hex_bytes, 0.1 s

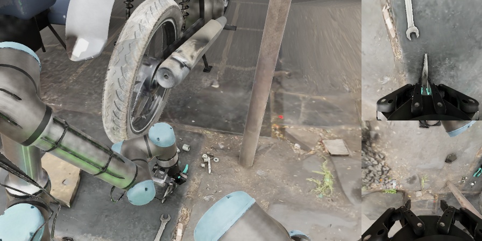R 529 502 597, 13 87 47, -97 1 25, 87. L -31 905 739, 8 98 19, -92 0 38, 19. Camera 928, 0 63 78, 100 0 0

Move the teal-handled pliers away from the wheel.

8008008008008008000007FF8037F8800800800FFD
